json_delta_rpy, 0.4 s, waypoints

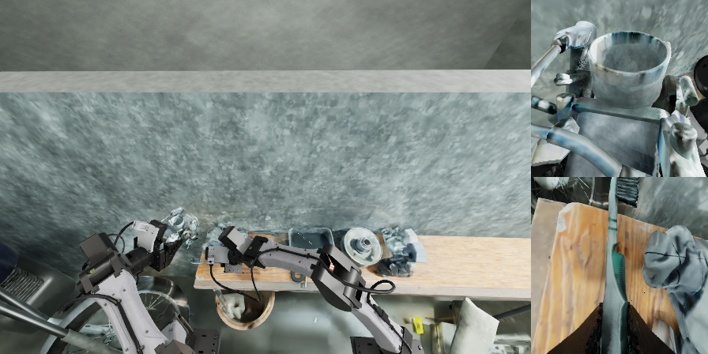R 252 233 41, 15 60 -79, 96 10 25, 16. L 226 351 249, 78 -38 -49, -42 -91 4, 54. Camera -88 40 869, 68 5 -73, 4 -100 -2

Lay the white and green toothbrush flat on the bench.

{"right": {"position": {"x": 6.5, "y": 4.4, "z": -12.5}, "rotation": {"roll": 0.1, "pitch": -1.2, "yaw": -2.0}, "grip": 0.00}, "left": {"position": {"x": 0.4, "y": 0.2, "z": 0.8}, "rotation": {"roll": 0.0, "pitch": -0.5, "yaw": -0.2}, "grip": 0.15}}
